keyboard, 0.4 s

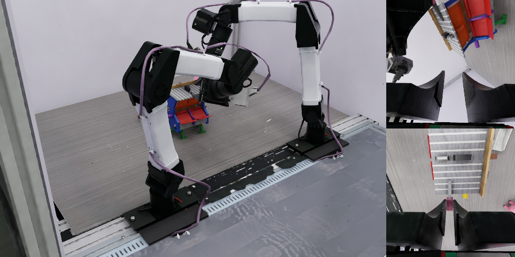R 58 564 1287, -40 89 -22, -49 -1 87, 12. L 16 531 1152, -32 50 80, -15 81 -56, 35. Camera 745, 0 50 86, 100 0 0

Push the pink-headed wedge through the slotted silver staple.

R> a1 x12
